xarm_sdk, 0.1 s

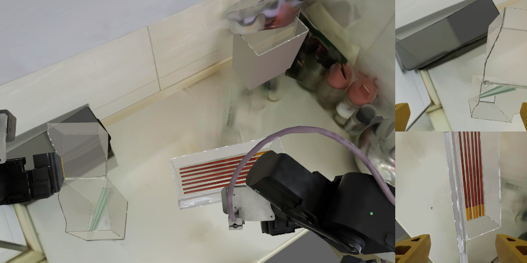R 185 -145 212, 39 17 -91, 92 -6 38, 57. L 266 255 301, 46 0 -89, -2 -100 -1, 94. Camera 56 -1 806, 42 -7 -91, -17 -99 0
right.set_servo_cartesian([184.8, -145.4, 211.8, 157.0, -10.2, 90.4])
right.set_gripper_position(514)
left.set_servo_cartesian([265.9, 255.4, 301.2, -179.1, -27.5, -1.4])
left.set_gripper_position(850)

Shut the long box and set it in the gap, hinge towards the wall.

right.set_servo_cartesian([181.7, -137.0, 209.0, 156.5, -9.2, 93.7])
right.set_gripper_position(507)
